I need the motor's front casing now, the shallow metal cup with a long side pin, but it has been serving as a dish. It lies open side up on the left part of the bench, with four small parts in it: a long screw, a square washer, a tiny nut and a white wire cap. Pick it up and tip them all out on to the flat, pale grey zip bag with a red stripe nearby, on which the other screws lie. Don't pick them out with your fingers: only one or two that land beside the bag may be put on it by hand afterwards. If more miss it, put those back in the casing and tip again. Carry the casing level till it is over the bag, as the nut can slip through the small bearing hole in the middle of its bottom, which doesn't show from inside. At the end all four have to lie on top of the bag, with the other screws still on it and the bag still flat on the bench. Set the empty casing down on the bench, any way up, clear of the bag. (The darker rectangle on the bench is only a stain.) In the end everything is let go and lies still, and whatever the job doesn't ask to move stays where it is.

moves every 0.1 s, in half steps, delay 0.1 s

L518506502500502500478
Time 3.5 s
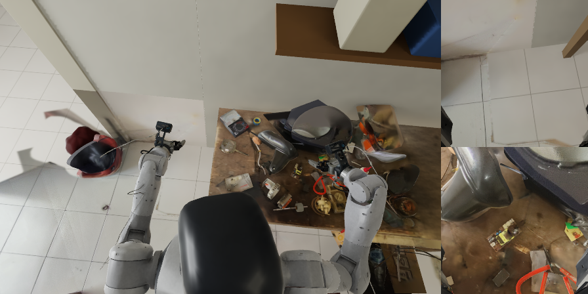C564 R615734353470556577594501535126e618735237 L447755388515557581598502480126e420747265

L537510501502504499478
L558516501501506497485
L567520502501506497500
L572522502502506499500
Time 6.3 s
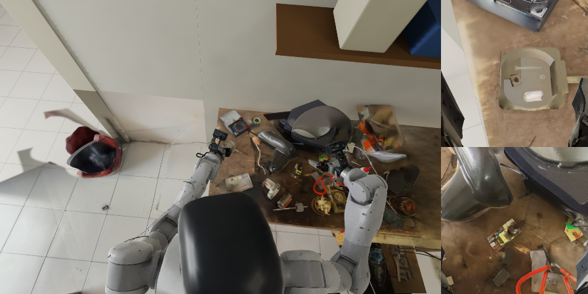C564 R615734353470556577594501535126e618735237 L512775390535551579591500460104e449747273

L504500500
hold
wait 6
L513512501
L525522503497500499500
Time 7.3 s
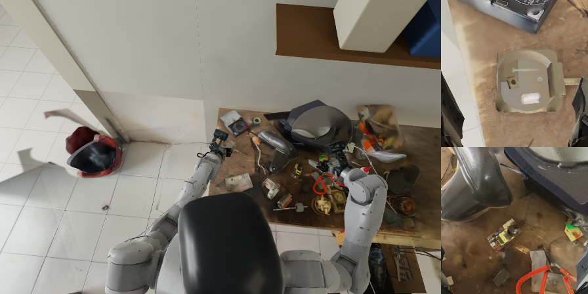C564 R615734353470556577594501535126e618735237 L513775390536550579591500459104e449747274

L524534501
L516538502
L506538500
L502530499e492498507
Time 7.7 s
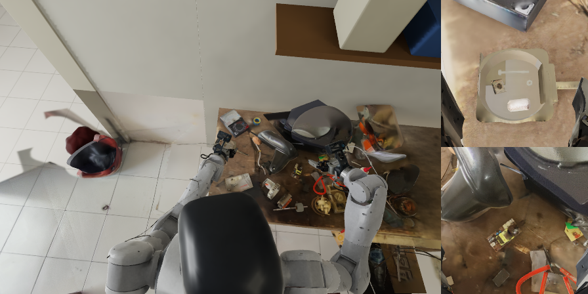C564 R615734353470556577594501535126e618735237 L517781391536551578591499459104e452746275

L500520500e488498509
L496516501
L496510501501500502460
L496506501500500500460
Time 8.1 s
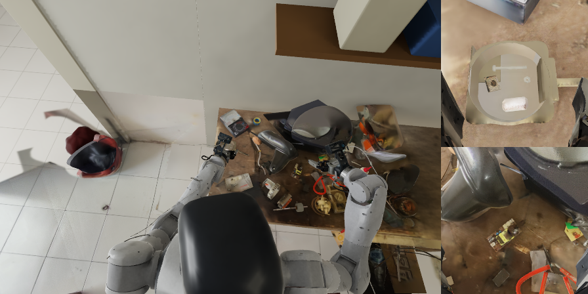C564 R615734353470556577594501535126e618735237 L518785391536551578591499459099e451745276

L496502501500500500465
L496502500500500500483
L496502500500500500483
L496502500500500500483
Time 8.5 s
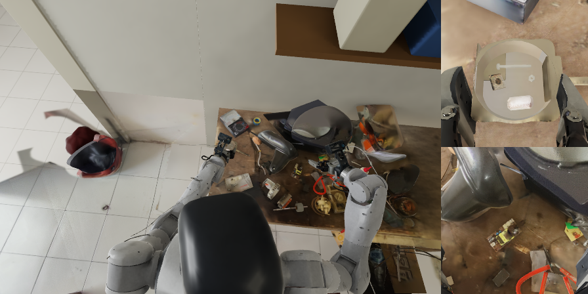C564 R615734353470556577594501535126e618735237 L518785391537551578591499458076e451745276

L497492499
L497482499
L499466496
L498456494
L494452485
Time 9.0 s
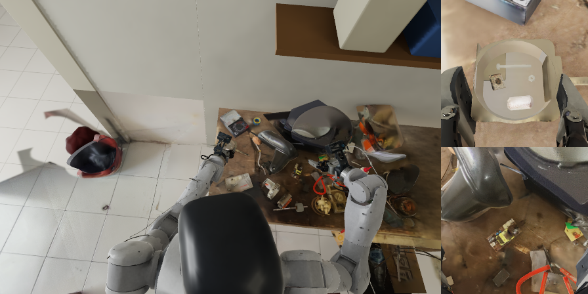C564 R615734353470556577594501535126e618735237 L517782390536552578591498458076e450746276

L492450479
L494468485
L500484496
hold
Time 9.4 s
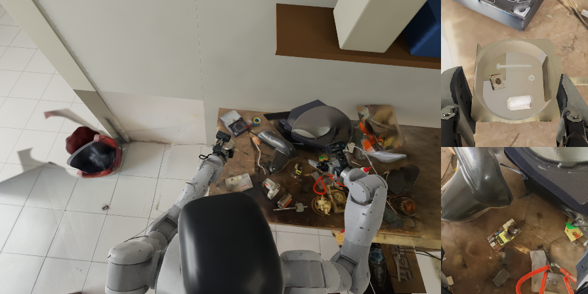C564 R615734353470556577594501535126e618735237 L516775387537551578591498458076e448747274

Le493498505
Le491498505
L501496502
L501494502
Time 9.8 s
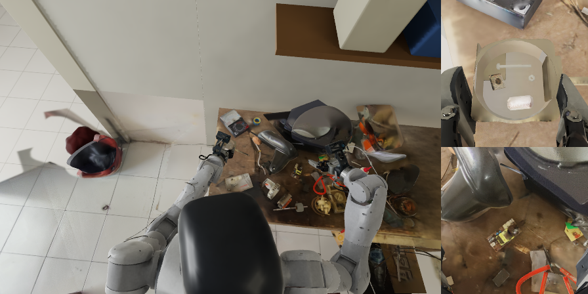C564 R615734353470556577594501535126e618735237 L516775387536551578591499458076e447747274

L501496502
hold
hold
hold
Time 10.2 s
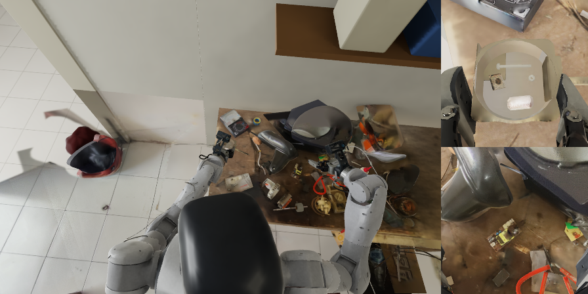C564 R615734353470556577594501535126e618735237 L516774387537551578591499458076e446747274

hold
L502500484500512500490
L505498468500524500490
L505500453501532502490
L509498445501538502490
